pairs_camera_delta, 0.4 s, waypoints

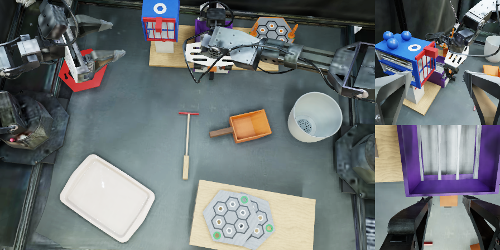R 69 -164 950, 0 6 100, 100 4 0, 40. L -160 -186 731, 87 -30 39, 42 87 -26, 65. Camera 916, 1 -30 -96

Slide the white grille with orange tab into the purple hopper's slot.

R: position x=+1 y=+16 z=-9 rotation rx=+0.3 ry=+0.0 rz=-0.4 grip=+1 | L: position x=+0 y=+0 z=+0 rotation rx=-0.1 ry=+0.1 rz=+0.2
